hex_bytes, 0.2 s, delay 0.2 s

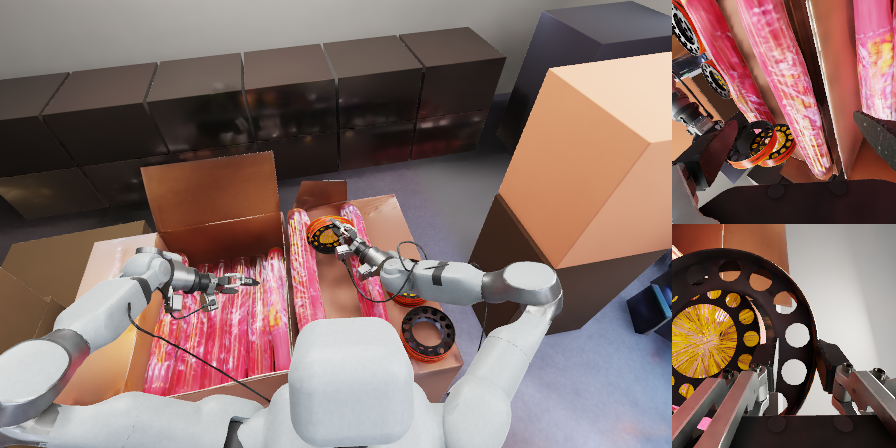R -42 866 763, -62 3 78, 2 -100 4, 33. L -291 883 530, 63 71 31, -77 62 13, 99. Camera 1839, -3 75 66, 100 3 0

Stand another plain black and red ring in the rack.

8007DA8048048047FBFFF800800800800800800008
